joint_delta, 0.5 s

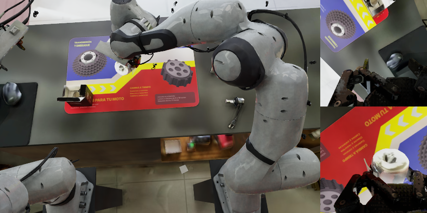R joints 4 43 38 -99 -19 129 78, 495 99 76, -16 12 -98, 54 84 1, 69. L joints 12 -19 4 -138 1 121 -44, 427 455 283, 1 0 -100, -84 54 -1, 88. Camera -49 -32 1054, 33 -1 -94, -6 -100 -1

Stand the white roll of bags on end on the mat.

R387563578539650391366459
